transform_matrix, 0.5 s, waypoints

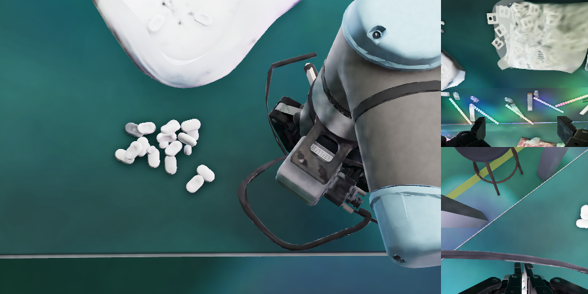R 282 -124 36, -10 0 -100, 59 80 -6, 7. L 371 362 418, 47 0 -88, -1 100 0, 87. Camera 96 41 790, 27 -8 -96, 0 -100 9
right matrix: -0.799 0.593 -0.096 0.282 0.596 0.803 -0.002 -0.124 0.076 -0.058 -0.995 0.036; gripper: 0.007
left matrix: -0.884 -0.007 0.467 0.371 -0.008 1.000 0.000 0.362 -0.467 -0.004 -0.884 0.418; gripper: 0.087

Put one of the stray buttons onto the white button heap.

right matrix: -0.690 0.723 -0.046 0.280 0.723 0.691 0.005 -0.140 0.035 -0.030 -0.999 0.033; gripper: 0.000
